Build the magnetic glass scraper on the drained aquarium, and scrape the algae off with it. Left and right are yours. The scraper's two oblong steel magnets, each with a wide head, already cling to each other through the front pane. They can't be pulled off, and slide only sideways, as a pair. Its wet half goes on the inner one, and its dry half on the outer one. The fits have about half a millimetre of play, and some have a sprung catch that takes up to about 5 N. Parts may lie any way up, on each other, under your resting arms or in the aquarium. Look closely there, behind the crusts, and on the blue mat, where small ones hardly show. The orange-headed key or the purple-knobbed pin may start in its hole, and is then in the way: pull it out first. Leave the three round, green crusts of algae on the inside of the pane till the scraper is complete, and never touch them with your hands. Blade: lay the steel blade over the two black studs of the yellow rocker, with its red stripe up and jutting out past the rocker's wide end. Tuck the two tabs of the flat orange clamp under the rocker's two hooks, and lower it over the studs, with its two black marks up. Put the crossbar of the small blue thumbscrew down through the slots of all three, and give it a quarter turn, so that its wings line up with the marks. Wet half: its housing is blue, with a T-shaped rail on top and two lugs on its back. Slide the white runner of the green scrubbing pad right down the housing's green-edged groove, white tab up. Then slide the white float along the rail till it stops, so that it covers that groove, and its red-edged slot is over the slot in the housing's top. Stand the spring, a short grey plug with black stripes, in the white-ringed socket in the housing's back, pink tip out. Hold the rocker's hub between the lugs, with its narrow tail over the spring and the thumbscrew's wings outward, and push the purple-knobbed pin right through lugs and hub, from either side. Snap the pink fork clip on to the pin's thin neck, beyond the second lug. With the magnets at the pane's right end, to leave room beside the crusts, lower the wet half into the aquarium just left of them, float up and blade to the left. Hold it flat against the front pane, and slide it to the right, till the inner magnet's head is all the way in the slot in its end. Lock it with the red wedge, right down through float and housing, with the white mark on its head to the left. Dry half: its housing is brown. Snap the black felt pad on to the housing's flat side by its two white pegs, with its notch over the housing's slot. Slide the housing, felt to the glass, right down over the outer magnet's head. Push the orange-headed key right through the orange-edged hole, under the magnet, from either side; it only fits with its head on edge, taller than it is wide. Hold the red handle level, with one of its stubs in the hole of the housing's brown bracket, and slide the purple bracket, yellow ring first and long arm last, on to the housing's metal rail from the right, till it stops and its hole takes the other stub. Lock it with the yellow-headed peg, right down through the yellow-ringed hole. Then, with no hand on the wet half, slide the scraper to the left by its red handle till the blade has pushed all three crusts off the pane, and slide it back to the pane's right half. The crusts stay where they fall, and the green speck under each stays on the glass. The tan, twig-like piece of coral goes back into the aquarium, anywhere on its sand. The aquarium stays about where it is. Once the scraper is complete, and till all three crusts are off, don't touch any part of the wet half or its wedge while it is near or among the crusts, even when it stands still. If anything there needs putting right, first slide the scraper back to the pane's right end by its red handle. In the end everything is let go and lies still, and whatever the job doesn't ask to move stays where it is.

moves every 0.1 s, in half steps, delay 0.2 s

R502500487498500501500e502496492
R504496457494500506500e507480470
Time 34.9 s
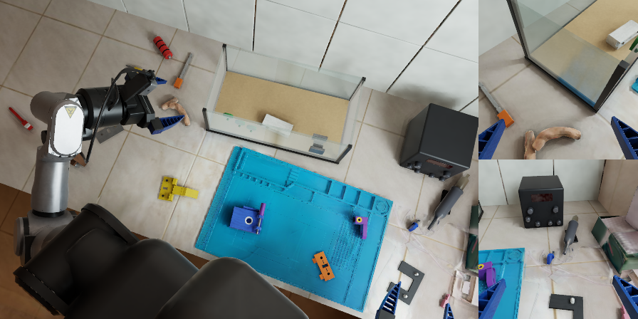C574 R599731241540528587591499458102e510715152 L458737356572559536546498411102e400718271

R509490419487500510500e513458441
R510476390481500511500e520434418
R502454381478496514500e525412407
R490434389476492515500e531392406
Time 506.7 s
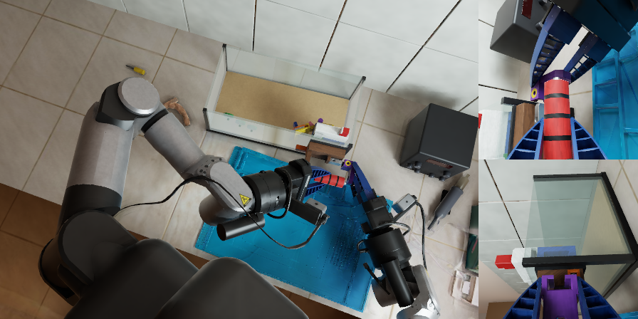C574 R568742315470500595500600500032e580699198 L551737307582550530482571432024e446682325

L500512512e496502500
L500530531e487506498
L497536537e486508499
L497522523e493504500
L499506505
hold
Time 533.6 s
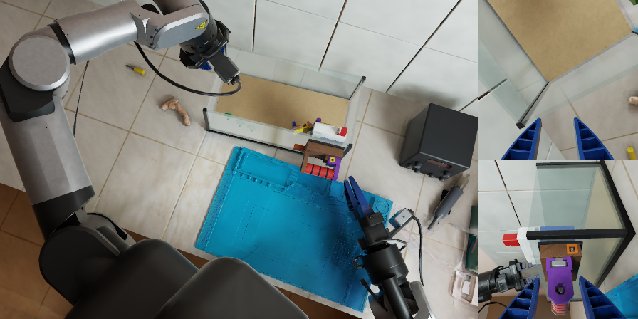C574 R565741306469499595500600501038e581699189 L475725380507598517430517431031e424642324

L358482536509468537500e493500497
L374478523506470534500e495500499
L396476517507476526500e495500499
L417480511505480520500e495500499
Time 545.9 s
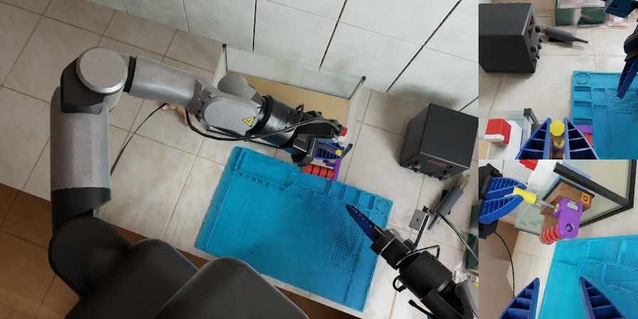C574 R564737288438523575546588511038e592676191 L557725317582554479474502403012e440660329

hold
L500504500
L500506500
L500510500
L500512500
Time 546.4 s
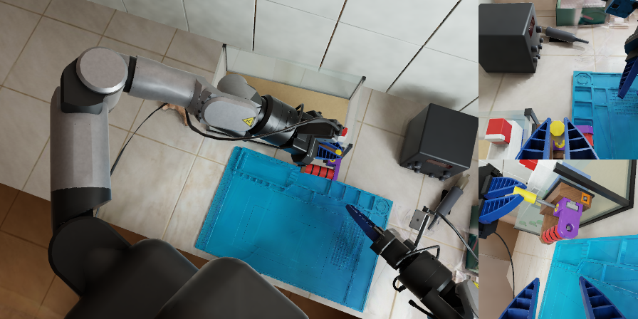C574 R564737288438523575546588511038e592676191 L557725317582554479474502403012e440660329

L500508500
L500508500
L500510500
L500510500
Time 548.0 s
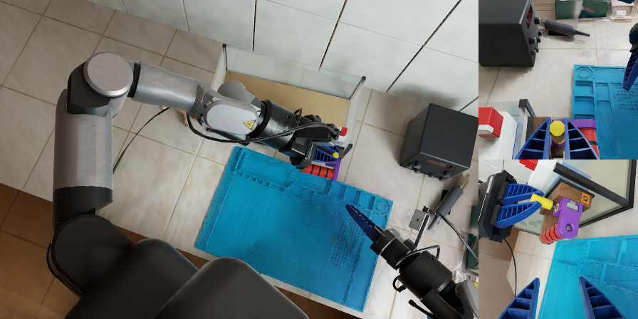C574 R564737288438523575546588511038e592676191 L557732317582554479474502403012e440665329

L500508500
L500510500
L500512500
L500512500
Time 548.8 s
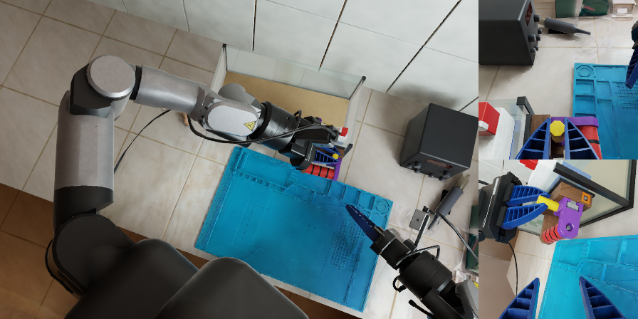C574 R564737288438523575546588511038e592676191 L557733317582553479474502403012e441667329

hold
hold
L500502500500500500514
L500502500500500500508
L500500500500500500505
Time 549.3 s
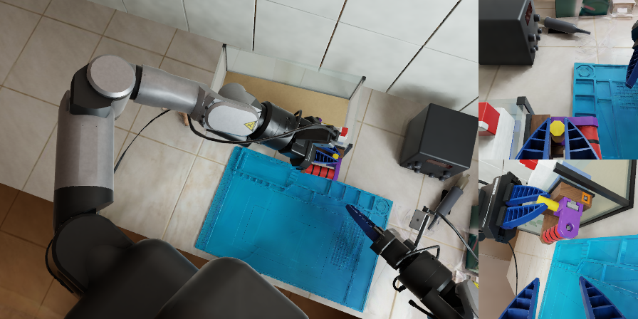C574 R564737288438523575546588511038e592676191 L557734317582553479474502403014e441667329

hold
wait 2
L498462501
L498422501
L485396507501500497518
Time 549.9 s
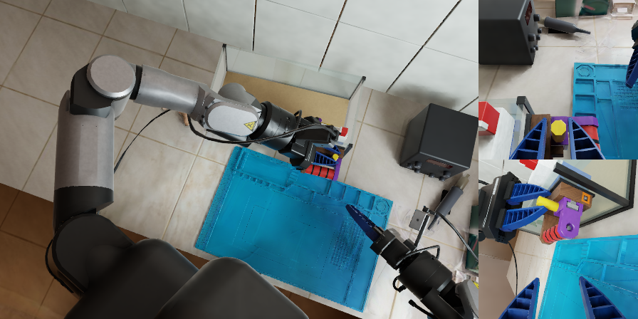C574 R564737288438523575546588511038e592676191 L557732317581554479474501403020e439664329

L467396508502500499518
L459394513502500499510
L458392512
L476434507
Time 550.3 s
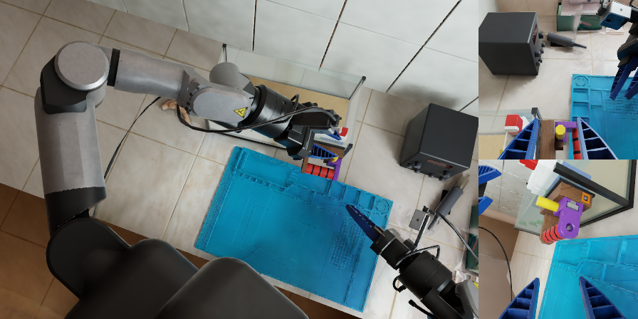C574 R564737288438523575546588511038e592676191 L551711319581554479474501403037e433653328

L497476502
hold
hold
hold
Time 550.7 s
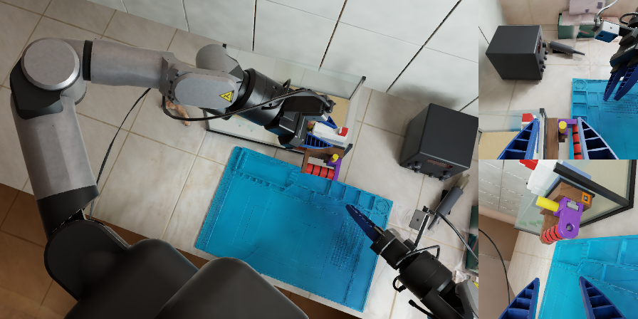C574 R564737288438523575546588511038e592676191 L548703320582554479474502403037e427648326

L497502502501500502500e498500501
L486512511508504505500e495500499
L470524528515508509500e489500497
L450534545518510515500e485498498
L435540554523516519500e481496495
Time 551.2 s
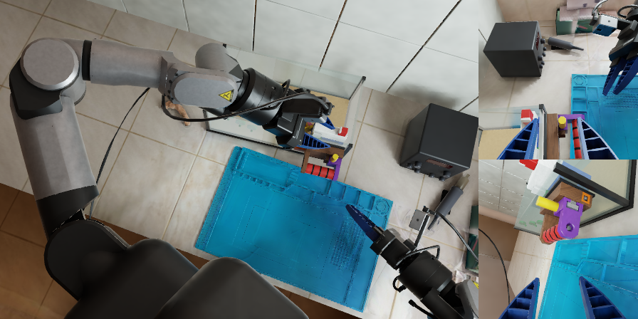C574 R564737288438523575546588511038e592676191 L545705321579558479470506405037e426648326

L417546560526518524500e478496495
L402546562526520527500e475496494
L389544561524526528500e474496492
L378538558519528528500e474496492
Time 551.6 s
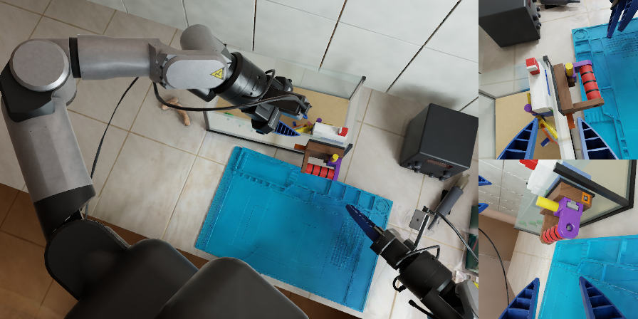C574 R564737288438523575546588511038e592676191 L528715332565574480454517413037e422647325

L370532552515528528500e473496491
L366524542512528528500e473496491
L365516533507528526500e475494490
L372508524502526522500e478496490
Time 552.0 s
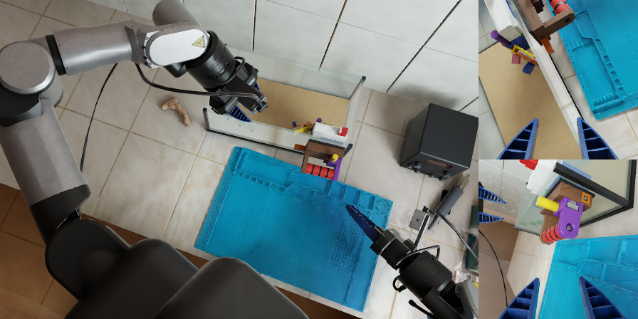C574 R564737288438523575546588511038e592676191 L501722342543588478432515429037e417646323

L384500517500524519500e478496490
L399496510498522515500e483496492
L419492505496516512500e486496492
L438494503496512509500e490498495
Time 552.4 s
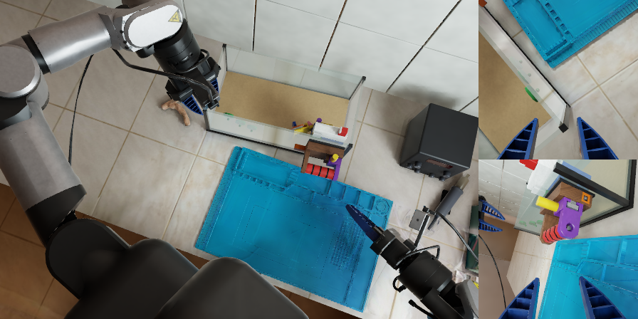C574 R564737288438523575546588511038e592676191 L477722345524592471417504444037e413645321

L463496501499506505500e492500495
L485500502e496500498
L497500502
hold
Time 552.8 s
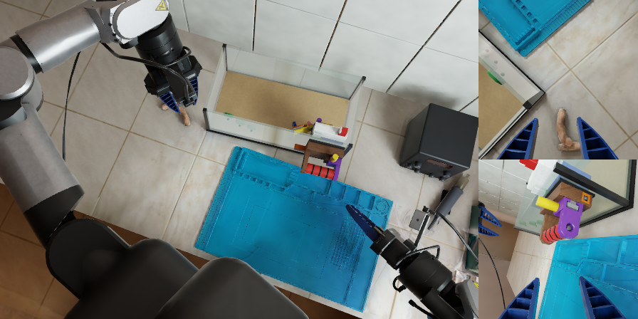C574 R564737288438523575546588511038e592676191 L468721345519593468414500449037e411645321

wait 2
L498508508e504504502
L497530523499500498500e513516511
L497562537e529532520
L490588546496500498500e536546525
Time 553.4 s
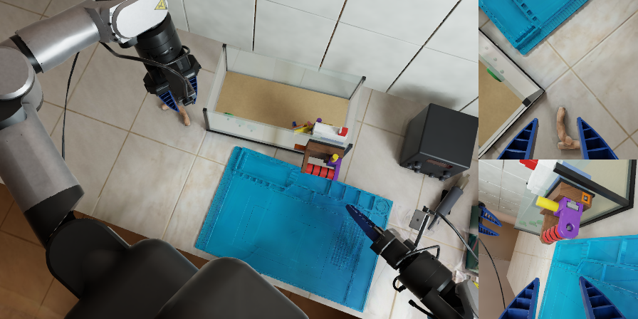C574 R564737288438523575546588511038e592676191 L468723347519593468414500449037e413647322

L480604545e540558523
L467614541e535564519
L463610532500498504500e531564512
L463592520e520554506
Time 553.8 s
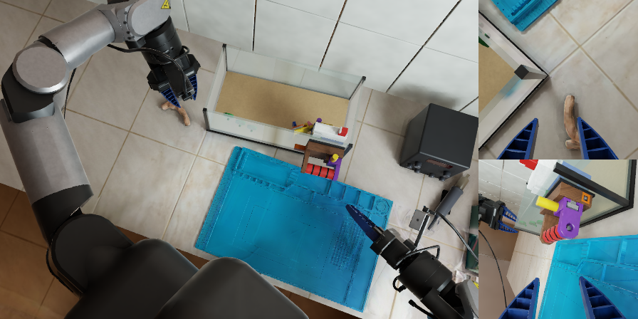C574 R564737288438523575546588511038e592676191 L465743357521592467413501450037e420657326

L476558510e511534503
L490524504e503514501
L499506498
hold
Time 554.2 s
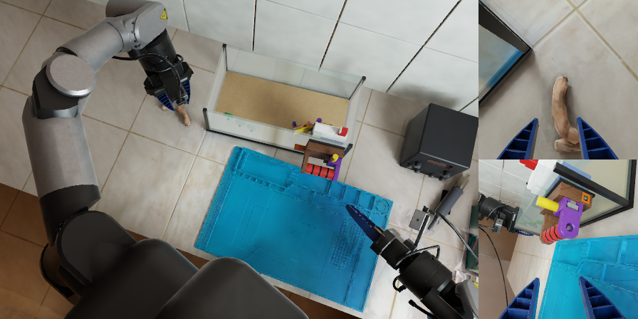C574 R564737288438523575546588511038e592676191 L459756360519593468414500449037e424665327

hold
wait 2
L501516497e500508500
L502544492499498498500e504522500
L503550486e507528500
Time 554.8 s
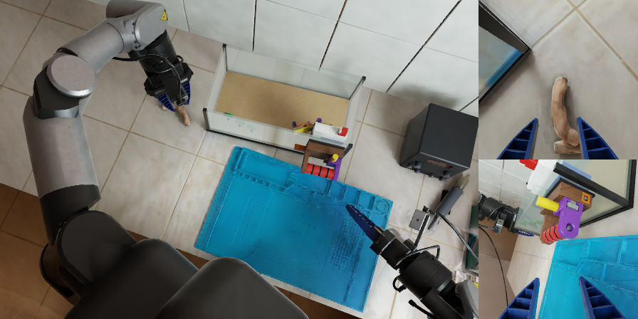C574 R564737288438523575546588511038e592676191 L459757360519593468414500449037e424666327

L498528489e504516500
L500508496
hold
hold
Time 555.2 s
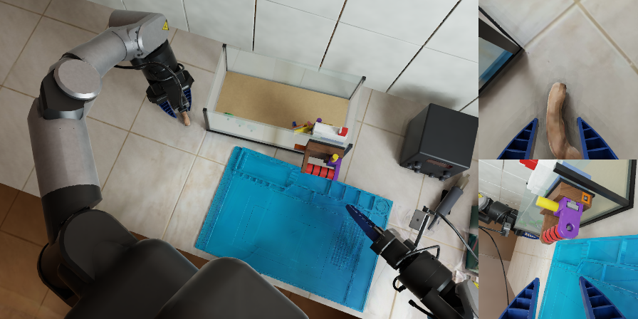C574 R564737288438523575546588511038e592676191 L460763358520592467414500448037e424669327

hold
hold
L500500500500500500463
L500500500500500500463
L500500500500500500477
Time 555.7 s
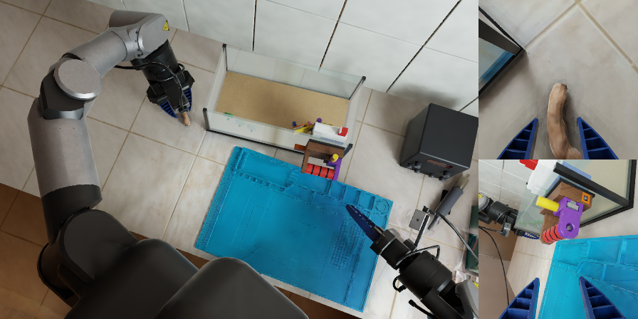C574 R564737288438523575546588511038e592676191 L460763358520592467414500448023e424669327

L500500500500500500481
L500500500500500500481
L500500500500500500481
L500460500
L501422497
L512400485
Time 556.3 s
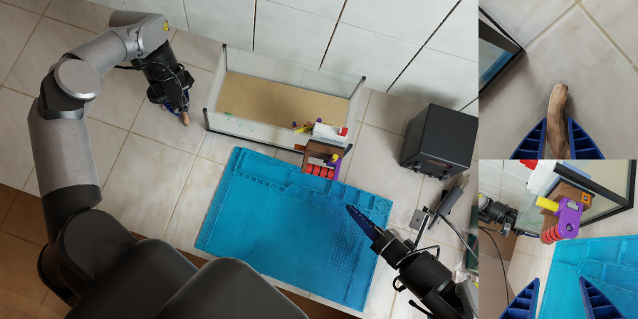C574 R564737288438523575546588511038e592676191 L460761357520592466414499448020e422666326

L524400467
L531398458
L531396458
L532396457
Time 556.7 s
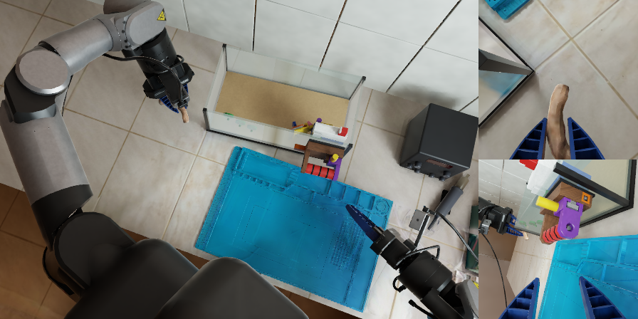C574 R564737288438523575546588511038e592676191 L463741351520592467415499447020e415654324

L532396457
L519438477
L506480499
hold
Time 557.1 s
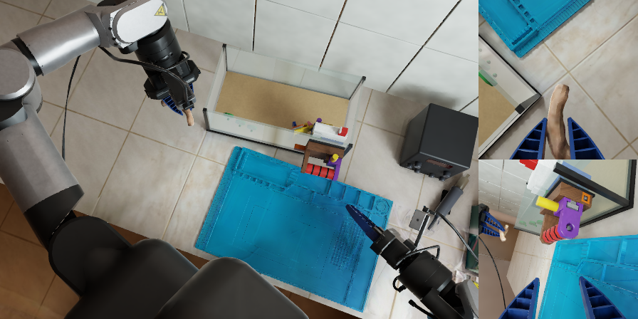C574 R564737288438523575546588511038e592676191 L469722343520592467414500448020e410646321

hold
L501498502e503500501
L508498505501494502490e507500503
L517498508500488504490e510500505
L526500512500486504490e517502508
L534498517503480505490e520500509
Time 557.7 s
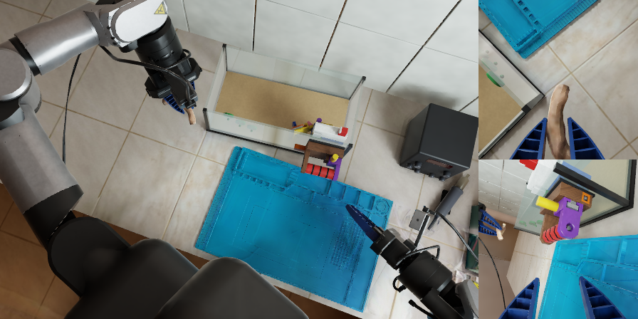C574 R564737288438523575546588511038e592676191 L470722344520593468417499444020e411646321

L540496520503476505490e521500508
L548494520503474505490e527498509
L553494521503468505490e530498510
L557490521505466504490e532496511
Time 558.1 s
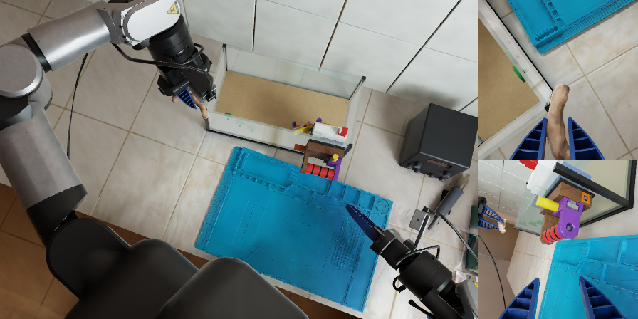C574 R564737288438523575546588511038e592676191 L478722348522594473429496430020e416646323

L561488523505464504490e534496510
L564486524505462504490e540494511
L567482522504462502490e543492509
L569480521503462501490e542492507
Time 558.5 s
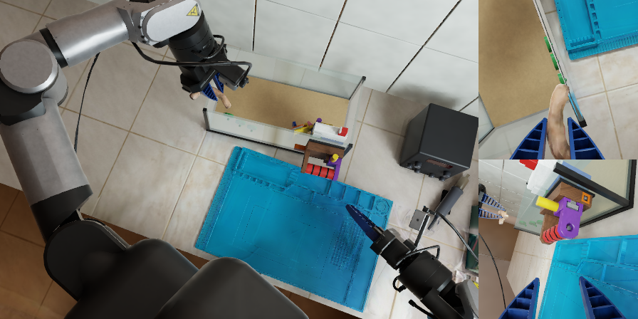C574 R564737288438523575546588511038e592676191 L490720353525595482452496412020e423645324

L569478521504462500490e543490504
L570476518504462500490e542488503
L569472517505462497490e540488501
L568472515504464495490e538488500
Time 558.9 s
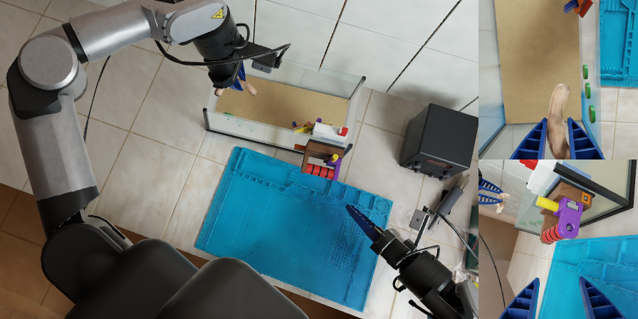C574 R564737288438523575546588511038e592676191 L504715357528596492481498402020e431643326

L563472511504466495490e537488499
L559472508503470493490e536486497
L554474507501474495490e533486496
L546476507501474495490e530488496
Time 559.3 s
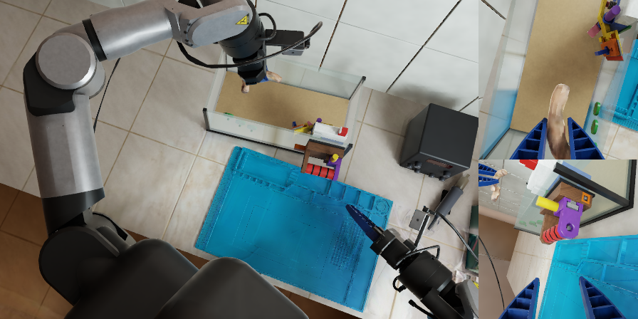C574 R564737288438523575546588511038e592676191 L517710360532595502508500400020e438641325

L543478504503478493490e523490495
L533482503501484495490e518492496
L524486502501490497490e515494498
L514490501501494497490e511496498
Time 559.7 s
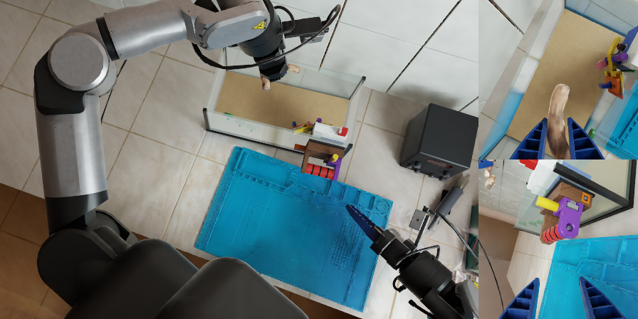C574 R564737288438523575546588511038e592676191 L525706361535593508524500403020e443639325

L507496500e504498500
hold
hold
hold
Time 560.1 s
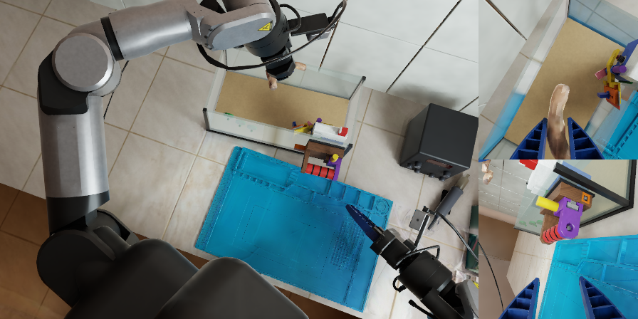C574 R564737288438523575546588511038e592676191 L527705361536593510527500404020e445639325

hold
L507520503e508508502
L520578514500498500490e527534509
L526652519e544568515
L522702513e552594515
L512714500e547606509
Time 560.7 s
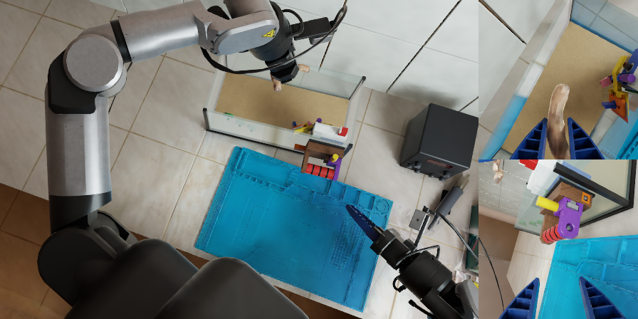C574 R564737288438523575546588511038e592676191 L531719364537592511528500404020e448645326

L501688486e536596501
L495624484e522566498
L495552491e508528498
L500510500
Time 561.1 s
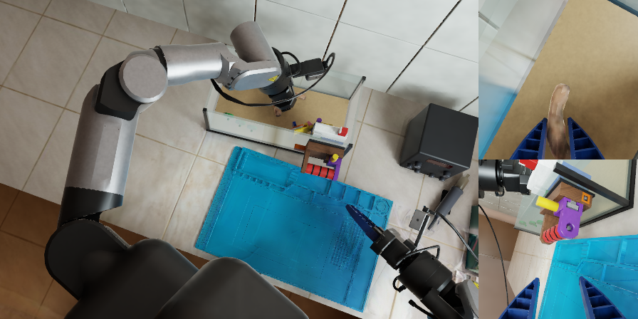C574 R564737288438523575546588511038e592676191 L533755363536593510527500404020e456661327

hold
hold
hold
hold
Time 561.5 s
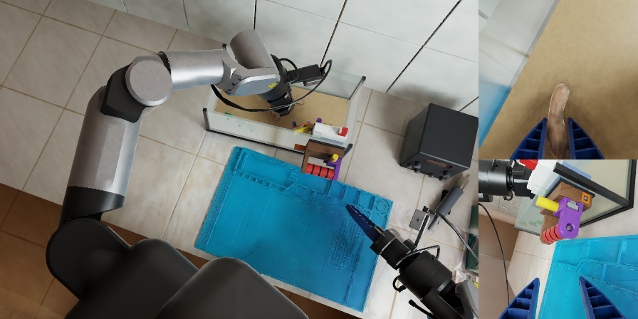C574 R564737288438523575546588511038e592676191 L533756363536593510528500404020e456664327

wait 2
L500504500
L502508499
L502508499
L503506501
L501506502
L503508501
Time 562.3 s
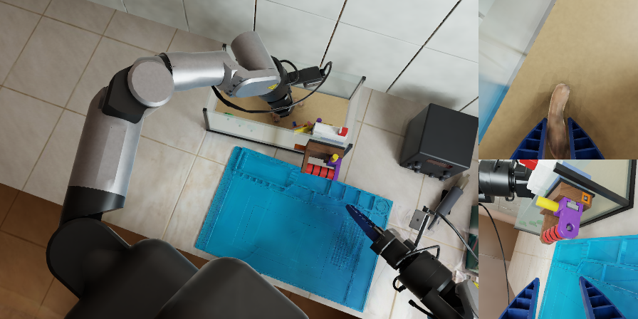C574 R564737288438523575546588511038e592676191 L533758363536593510528500404020e457664327

L504508500
L503506498
L502506499
L502506499
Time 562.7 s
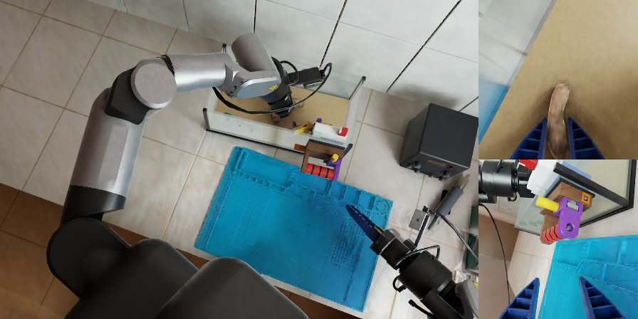C574 R564737288438523575546588511038e592676191 L533759363536593510527500404020e458665326

L500500500
L500500500
hold
hold
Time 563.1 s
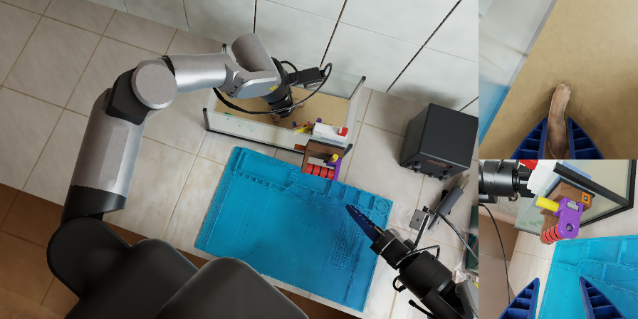C574 R564737288438523575546588511038e592676191 L534760363536593510527500404019e458666326

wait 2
L501500497500500500516
L500500500500500500516
L500500500500500500513
hold
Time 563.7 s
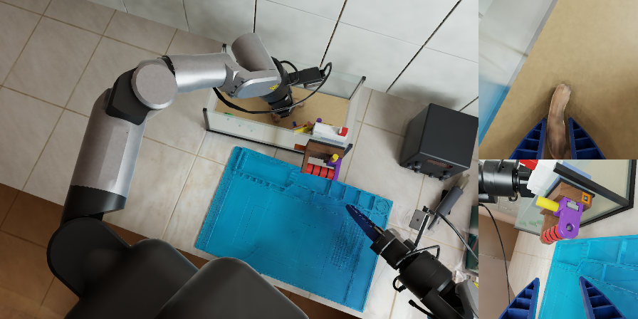C574 R564737288438523575546588511038e592676191 L534760363536593510528500404032e458666326

hold
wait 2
L492454498
L481408495
L479380504
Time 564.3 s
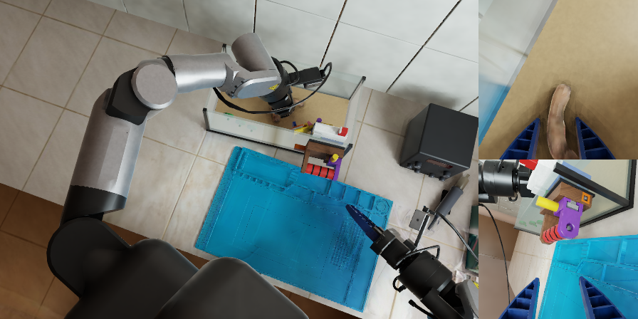C574 R564737288438523575546588511038e592676191 L533757362535593509528499404034e456663327

L479384501
L480384498
L482382497
L491428501
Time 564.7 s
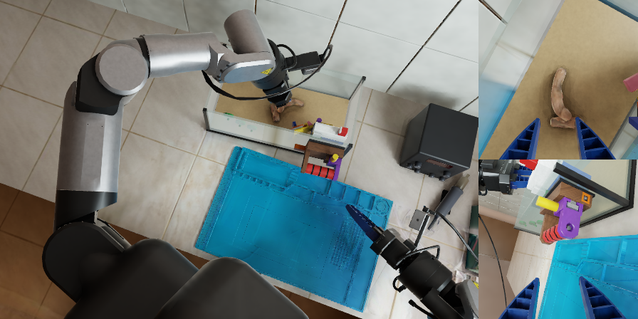C574 R564737288438523575546588511038e592676191 L528734361535593510528499404034e448651327

L501474502
hold
hold
hold
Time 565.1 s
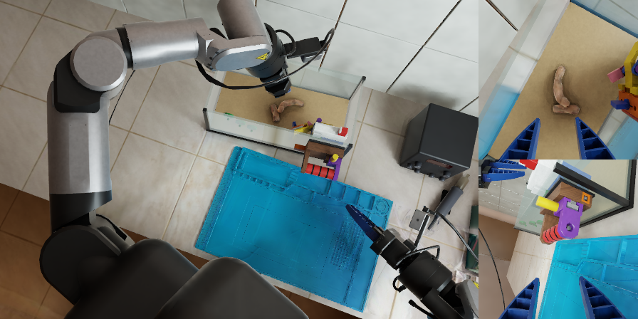C574 R564737288438523575546588511038e592676191 L527725361536593510528500404034e444645327

hold
L475494513499496503500e486496499
L416482535494484509500e455490499
L352466553488472515500e424484495
L322454550485468514500e407482489
L336456530484472512500e413486485
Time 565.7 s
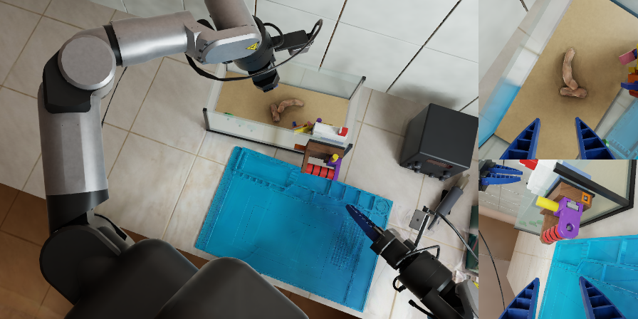C574 R564737288438523575546588511038e592676191 L510722367528596508538497407034e437644326

L392468515488482507500e443492488
L460486503496492500500e478498495
L495498499
hold
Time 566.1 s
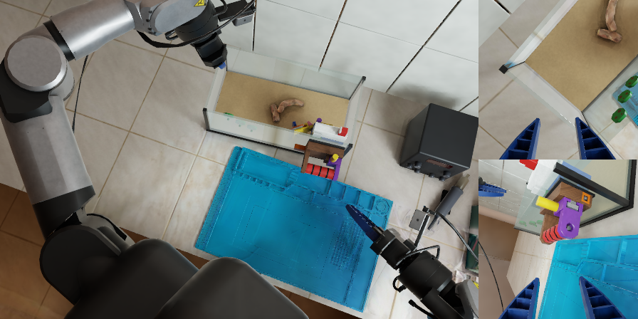C574 R564737288438523575546588511038e592676191 L486715371522598504551492414034e425642324

hold
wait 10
R499498503e501498502
R498492515497504502500e502494503
R498486532494510506500e503490505
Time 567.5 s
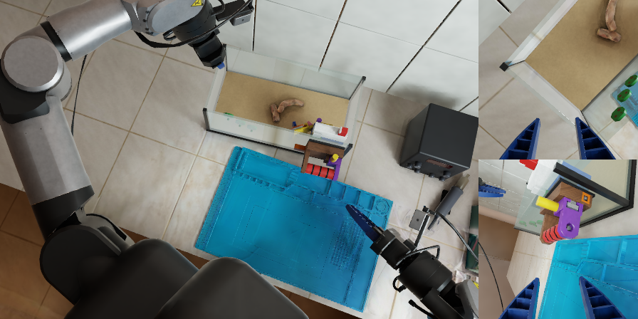C574 R564737289438523575546588511038e592675191 L487716370522597504551492414034e424642324

R498476543493514507500e504484507
R498472550487518510500e504478507
R492464556485520514500e505474509
R488462557484522517500e505472511
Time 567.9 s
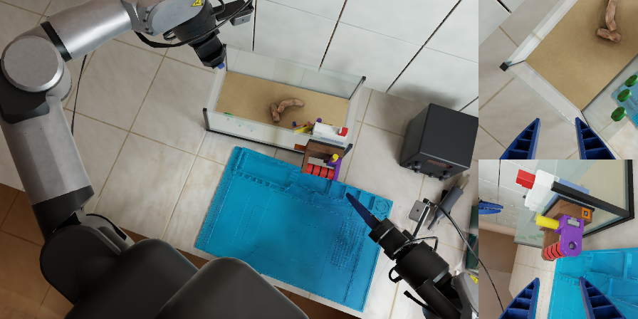C574 R564734297445526579541591499038e592672193 L487716370522597504551492414034e424642324

R484460554481524519500e505468511
R480464548476524519500e504466510
R477466540475524520500e504464510
R473470528473526521500e502462508
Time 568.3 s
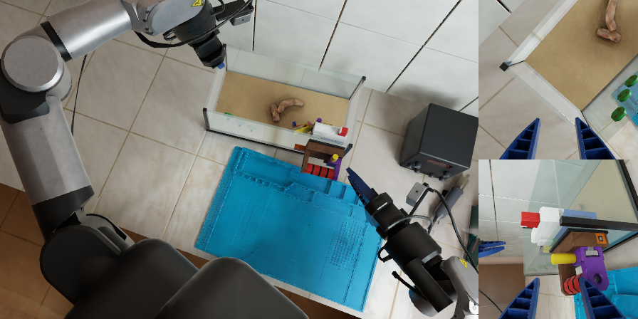C574 R561727309456532584526594478038e593666195 L487716370522597504551492414034e424642324

R469476514472526519500e501462506
R463484501471524518500e500464504
R466490490470522516500e500466504
R467494480471522513500e499468503
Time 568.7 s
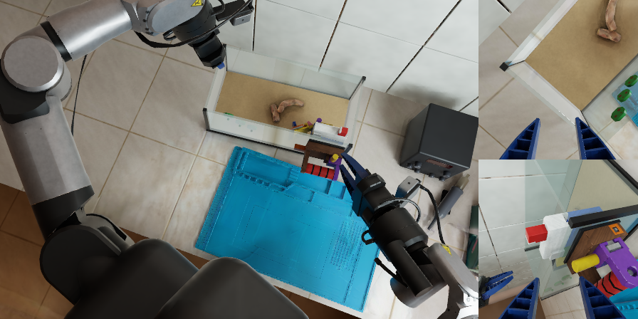C574 R556723313468544584505589455038e594659196 L487716370522597504551492414034e424642324

R472498473473520509500e498470501
R472498470477516509500e498472501
R479504466480516505500e497476499
R485506467483512503500e499480498
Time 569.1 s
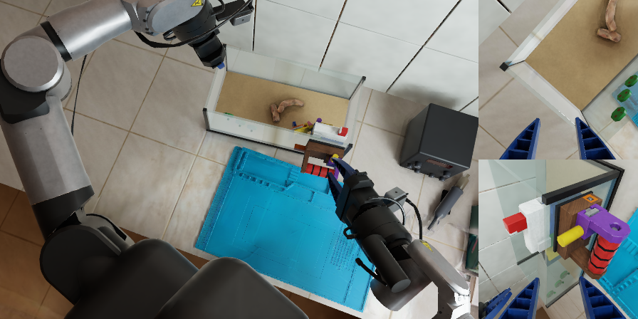C574 R550723308476558578488577438038e593653197 L487716370522597504551492414034e424642324

R487502475487508501500e499486498
R496500486493506500500e499492498
R497496495e499496498
hold
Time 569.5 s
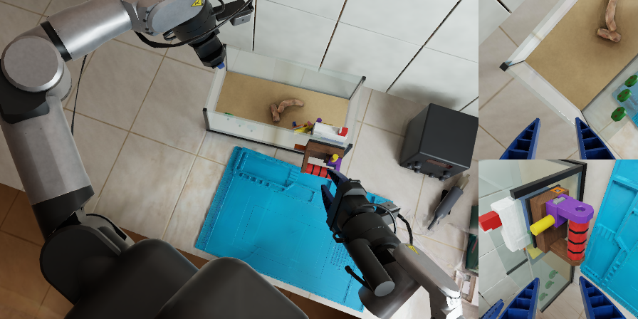C574 R548724303480565573482571432038e593650197 L487716370522597504551492414034e424642324

hold
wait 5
R500528512e500522516
R495580534e500570542
R486598534e495588545
